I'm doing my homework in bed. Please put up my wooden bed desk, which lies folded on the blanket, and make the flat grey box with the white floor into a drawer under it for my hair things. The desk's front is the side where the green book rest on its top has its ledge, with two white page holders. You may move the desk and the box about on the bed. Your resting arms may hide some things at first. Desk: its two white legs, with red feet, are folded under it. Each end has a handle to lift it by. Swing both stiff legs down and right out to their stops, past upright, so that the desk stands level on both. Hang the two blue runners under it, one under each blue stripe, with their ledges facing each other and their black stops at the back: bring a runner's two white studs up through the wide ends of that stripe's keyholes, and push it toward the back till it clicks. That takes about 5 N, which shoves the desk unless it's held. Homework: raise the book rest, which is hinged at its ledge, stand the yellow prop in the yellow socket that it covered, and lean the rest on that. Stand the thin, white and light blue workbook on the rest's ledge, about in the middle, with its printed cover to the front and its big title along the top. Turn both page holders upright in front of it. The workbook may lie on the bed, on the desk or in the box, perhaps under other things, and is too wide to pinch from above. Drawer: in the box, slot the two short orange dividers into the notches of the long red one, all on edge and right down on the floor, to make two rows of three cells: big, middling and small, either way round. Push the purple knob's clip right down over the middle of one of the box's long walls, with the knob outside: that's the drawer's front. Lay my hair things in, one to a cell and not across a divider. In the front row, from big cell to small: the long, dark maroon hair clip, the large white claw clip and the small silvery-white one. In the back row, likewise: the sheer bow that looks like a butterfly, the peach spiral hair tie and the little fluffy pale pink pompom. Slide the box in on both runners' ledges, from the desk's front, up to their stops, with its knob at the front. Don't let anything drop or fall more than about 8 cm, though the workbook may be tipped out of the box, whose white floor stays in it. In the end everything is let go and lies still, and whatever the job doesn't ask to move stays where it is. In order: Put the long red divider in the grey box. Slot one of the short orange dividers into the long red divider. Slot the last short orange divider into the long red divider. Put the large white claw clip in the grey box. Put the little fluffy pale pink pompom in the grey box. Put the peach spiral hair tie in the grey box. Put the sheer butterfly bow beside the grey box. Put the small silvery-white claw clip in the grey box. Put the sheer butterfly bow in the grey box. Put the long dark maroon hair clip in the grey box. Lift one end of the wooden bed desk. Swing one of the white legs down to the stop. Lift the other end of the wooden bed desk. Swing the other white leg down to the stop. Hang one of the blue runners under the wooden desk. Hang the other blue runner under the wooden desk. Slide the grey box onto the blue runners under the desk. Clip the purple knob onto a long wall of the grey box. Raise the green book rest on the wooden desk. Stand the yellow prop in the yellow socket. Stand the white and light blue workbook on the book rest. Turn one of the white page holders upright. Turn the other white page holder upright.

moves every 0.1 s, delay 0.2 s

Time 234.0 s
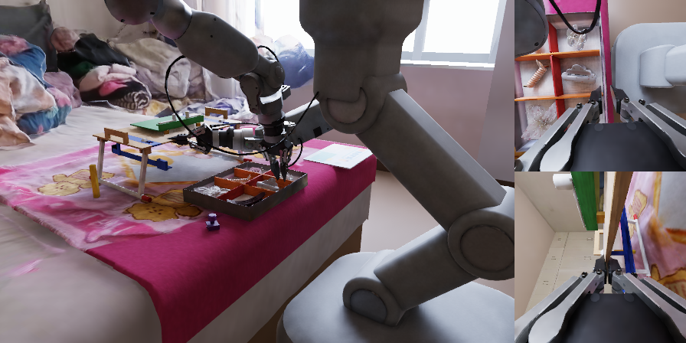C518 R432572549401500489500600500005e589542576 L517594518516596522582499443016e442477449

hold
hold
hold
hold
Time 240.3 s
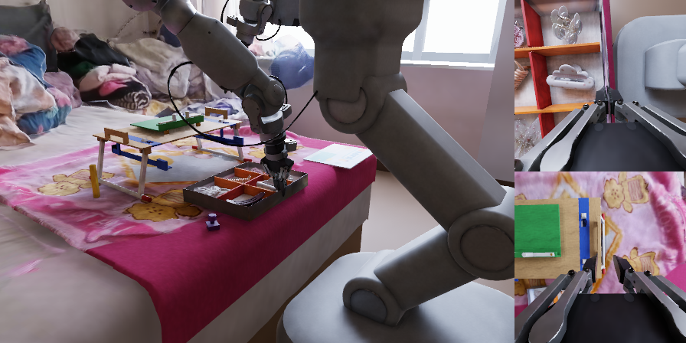C518 R473549622474594522563500578031e582480633 L516605521516596522581500442003e440468484

L487456511501504500498
L483456512501503500498
L483456512501503500498
L489474508
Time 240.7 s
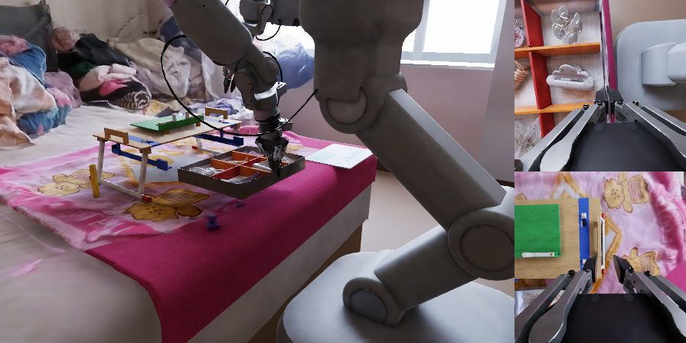C518 R473549622474594522563500578031e582480633 L512589523517596521579499439003e439454480

L496491505e502488500
Le501497503
hold
hold
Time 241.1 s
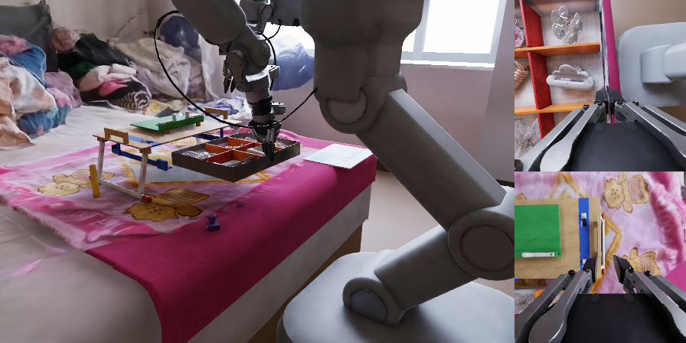C518 R473549622474594522563500578031e582480633 L509582525517596521578500438003e439445477

hold
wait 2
L490501508
L480504516501500500498
L470505523
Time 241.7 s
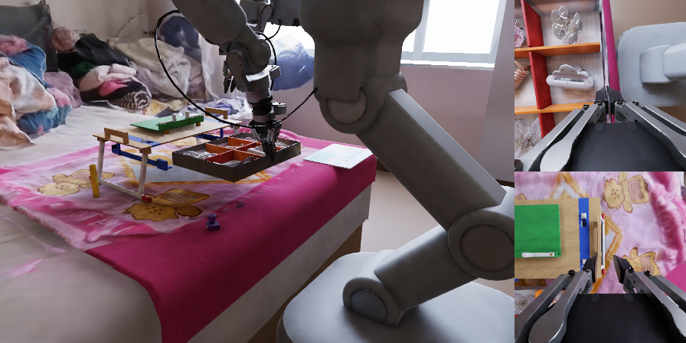C518 R473549622474594522563500578031e582480633 L509582526518596521578499437003e439444478

L469504523
L469503525
L468502526
L478501517
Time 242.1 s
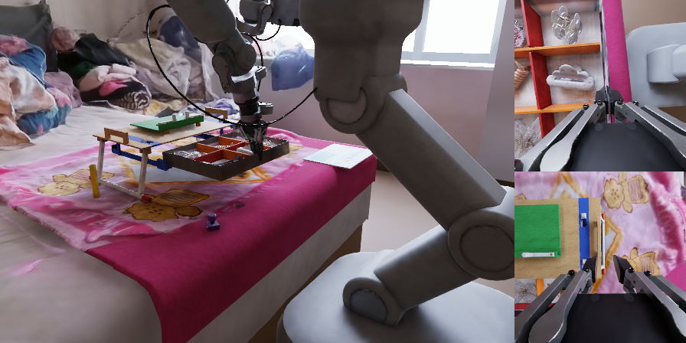C518 R473549622474594522563500578031e582480633 L498584534518596522578500437003e440441479

L478501517
L476501519
L477500518
L476500519
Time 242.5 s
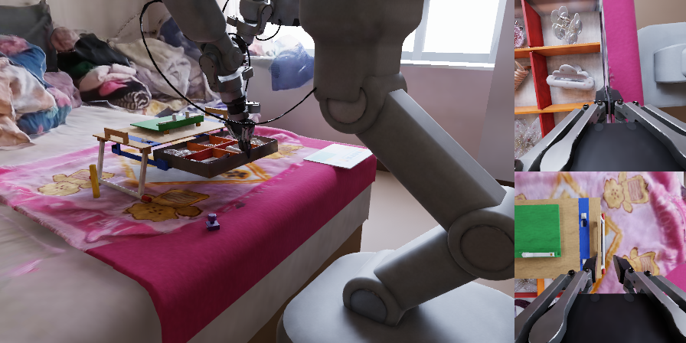C518 R473549622474594522563500578031e582480633 L490584541518596521578499437003e441440481

L476501520
L477500518
L476500518e499504500
L475501521e499506502
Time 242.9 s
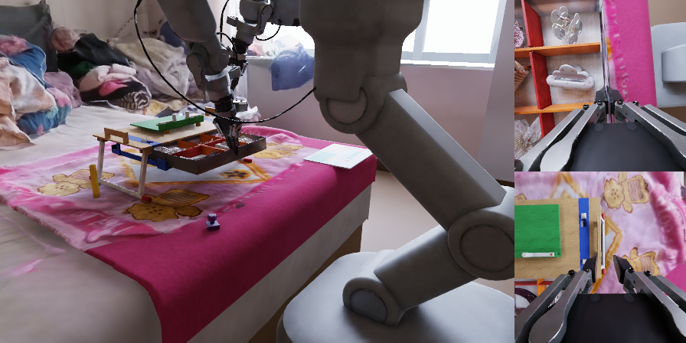C518 R473549622474594522563500578031e582480633 L481584548517596522578501438003e441439483

L478501518
L480501516
L482501515
L478501517
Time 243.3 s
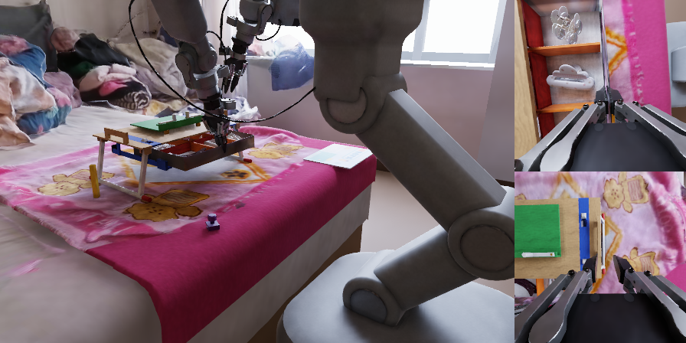C518 R473549622474594522563500578031e582480633 L474584554518596522578500437003e441440484

L486501511
L490501508
L491501507
L489500509e499505500
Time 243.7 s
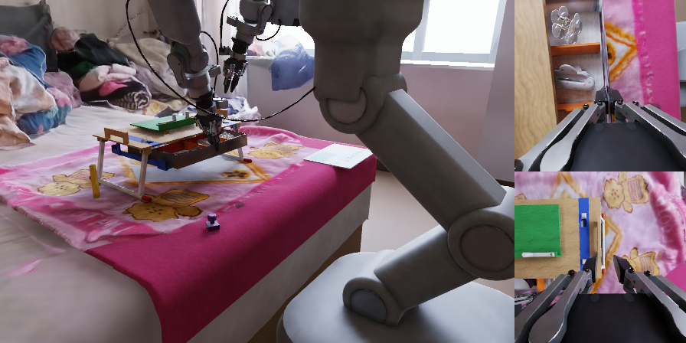C518 R473549622474594522563500578031e582480633 L468585559517596522578500437003e441441486

L491501507e499505499
L493501506
L492500505
L493500505
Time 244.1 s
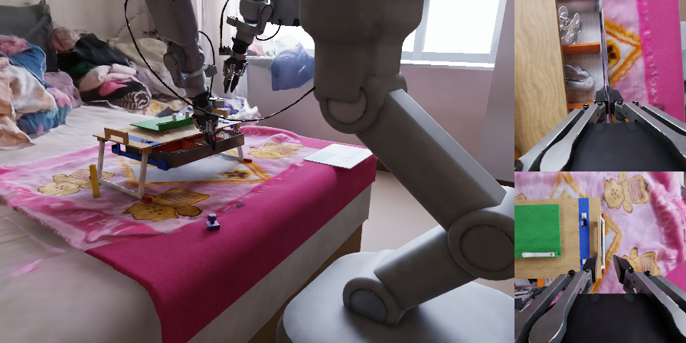C518 R473549622474594522563500578031e582480633 L464585562517596522578501437003e441442487

L493500506
L495501504
L497501503
hold
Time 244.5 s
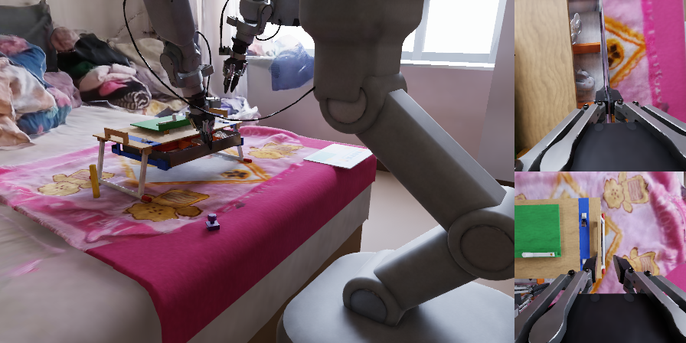C518 R473549622474594522563500578031e582480633 L462585563517596522578501438003e441442488

hold
hold
L500500500500500500514
L500500500500500500512
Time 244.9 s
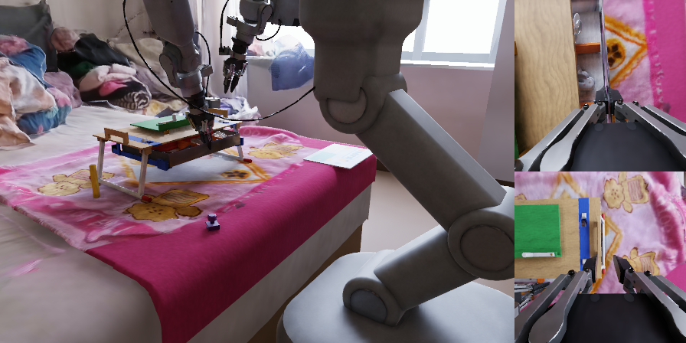C518 R473549622474594522563500578031e582480633 L462585564517596522578501438003e441443488

L500500500500500500509
hold
hold
hold
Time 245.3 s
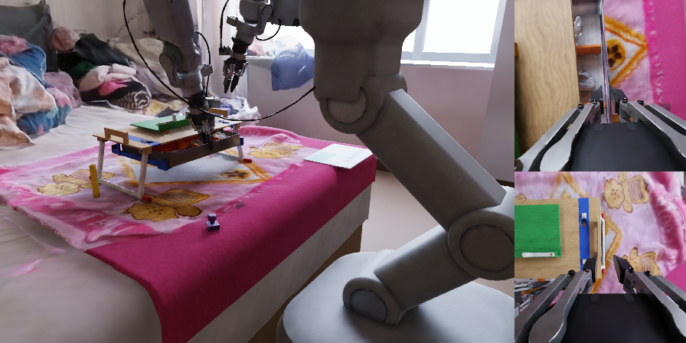C518 R473549622474594522563500578031e582480633 L462584564517596522578501437013e441442488

hold
L499490498
L498479497
L498471496
L498471495
L500483489504492503528
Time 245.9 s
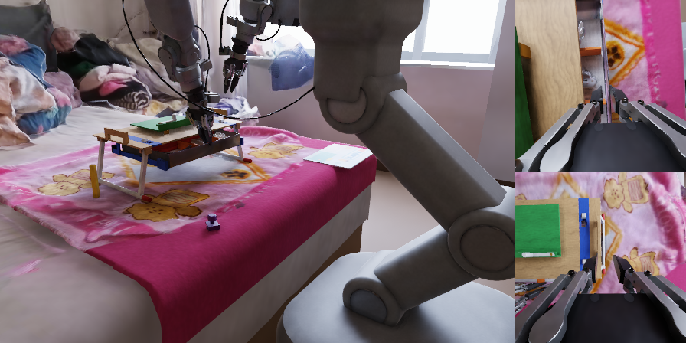C518 R473549622474594522563500578031e582480633 L461578563517596522578501437013e441439484

L502495483507485506528e494504458
L511503475507484504519e494511457
L514504478507484504505
L512506475507484503500
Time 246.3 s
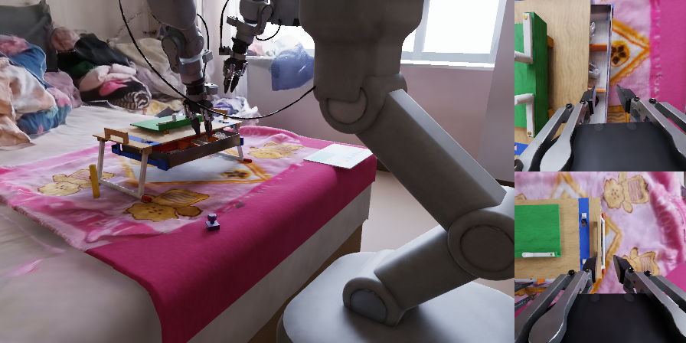C518 R473549622474594522563500578031e582480633 L459573559504594533587513453040e441437472

L513506475508484502500
L511507475507483502500
L513507476507484502500
L512506476508483501500
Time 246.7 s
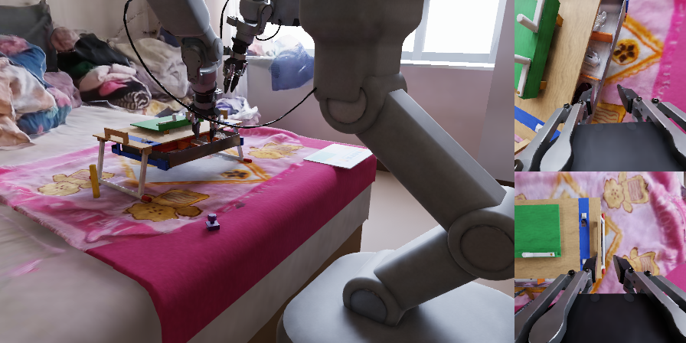C518 R473549622474594522563500578031e582480633 L460575550487589543595524478041e440445458

L513507474508483500500
L512508474507483499500
L511508474507483499500
L509508474507482499500
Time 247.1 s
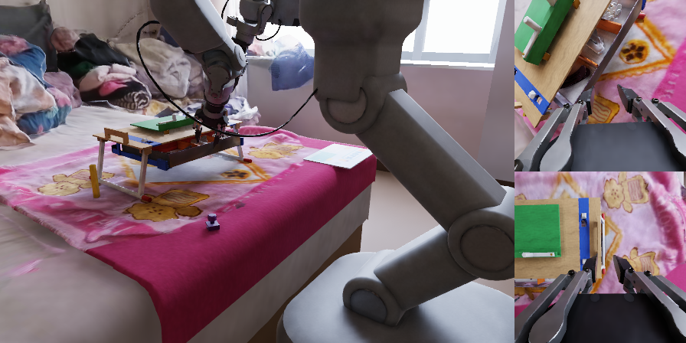C518 R473549622474594522563500578031e582480633 L462577542473583549596528506041e440455449

L510508474507482498500
L510507475507483498500
L509508475507483498500e508529484
L509508474507482497500e509529484
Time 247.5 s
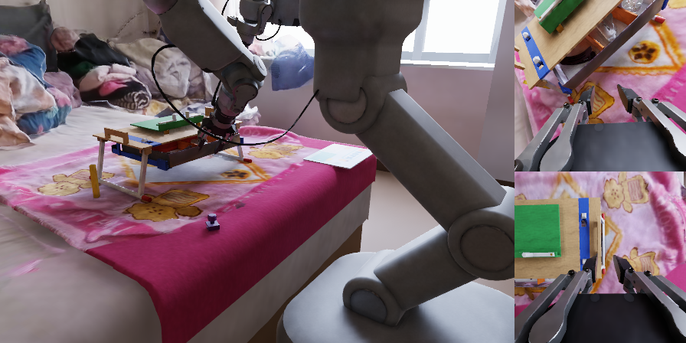C518 R473549622474594522563500578031e582480633 L463579533460577550591526534041e442466444

L509508473507482496500
L508507475506482496500
L507508474505482495500
L508507477506483495500e511522486
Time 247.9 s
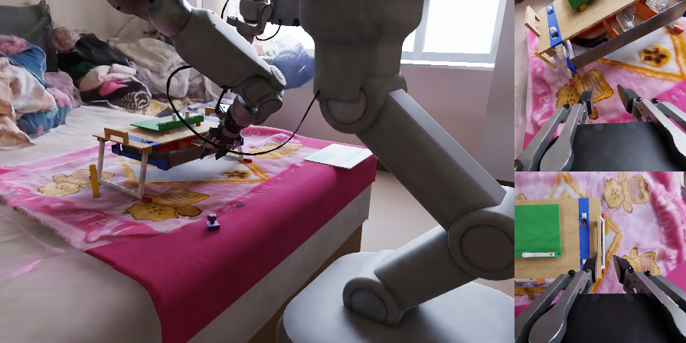C518 R473549622474594522563500578031e582480633 L465581522449573546578518559041e445477439

L508506476506482495500e513522483
L506507473505481495500
L506507475504481494500
L506507476503482494500e516516480
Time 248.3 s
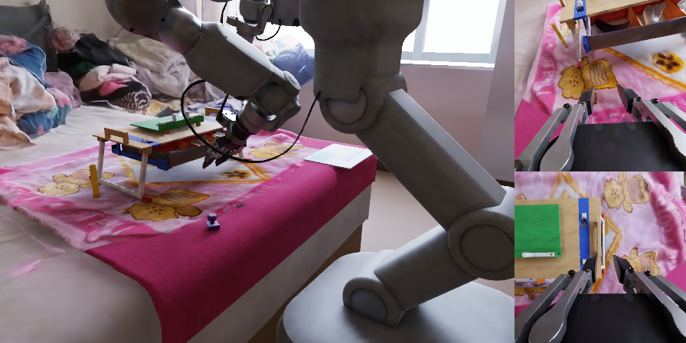C518 R473549622474594522563500578031e582480633 L467583513443573538561506579041e449485434

L507506478503482494500e518516476
L505506474503480493500
L506505475502481493500
L505504476501482494500e525512470
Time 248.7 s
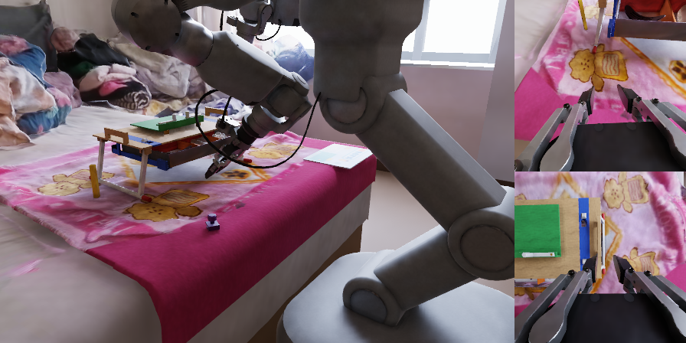C518 R473549622474594522563500578031e582480633 L469586504441576526537498593041e456491428

L505505476501481493500
L505506474500480493500
L504504477499481494500e554520457
L504503483499488496500e544515468
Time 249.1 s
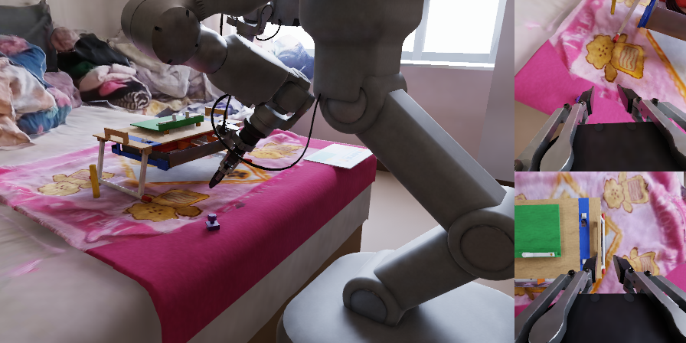C518 R473549622474594522563500578031e582480633 L470588495443581512512494599041e466496418

L504503483499488495500
L504503483498487495500
L503501487498488496500e577527473
L503503486499490497500e555516483
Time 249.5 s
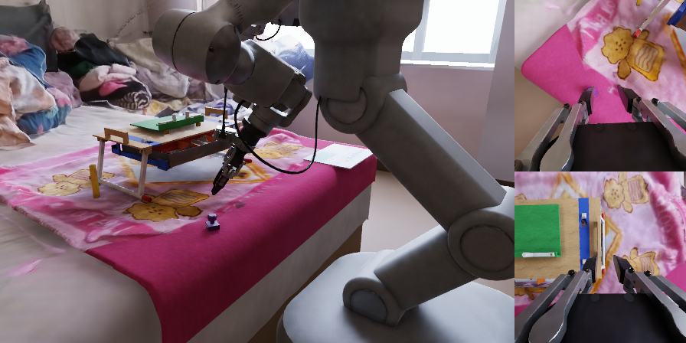C518 R473549622474594522563500578031e582480633 L471589489447585501496496600041e484502406

L501502487499492498500
L501501491499494498500
L502502491499493497500
L501502491499493498500e552514500
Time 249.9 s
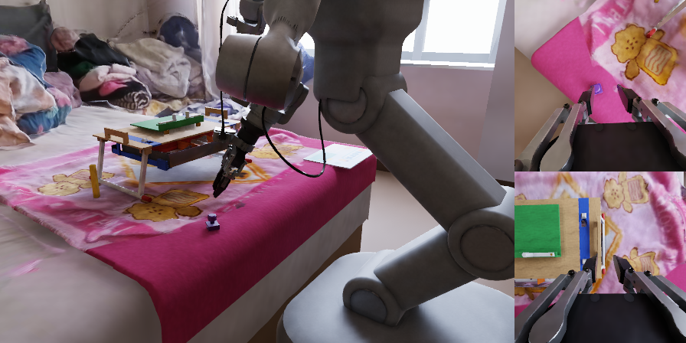C518 R473549622474594522563500578031e582480633 L473590485451587494484498599041e506510401

L501502490499493498500e554514504
L503502490499493497500
L501501494499496499500
L500500498e511503502
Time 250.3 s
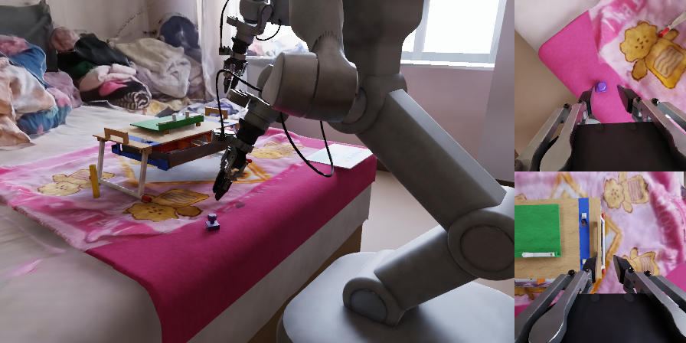C518 R473549622474594522563500578031e582480633 L473591482454588489475500597041e522514402

Le507501501
hold
hold
hold
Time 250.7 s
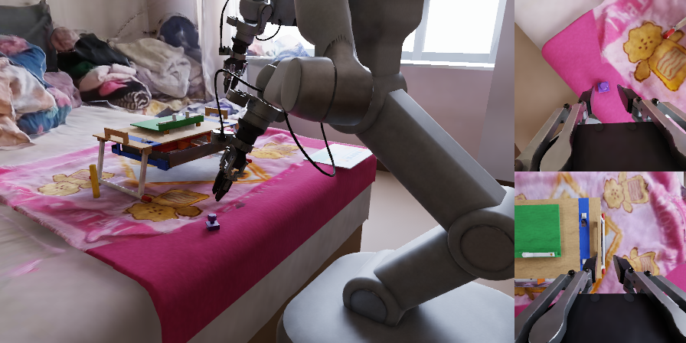C518 R473549622474594522563500578031e582480633 L473591481455588488474500597041e526516403

L498512498500496500500
L497522498500493500500
L496523498500493500500e526514515
L496518499500494500500e530513515
L499514497500495499500
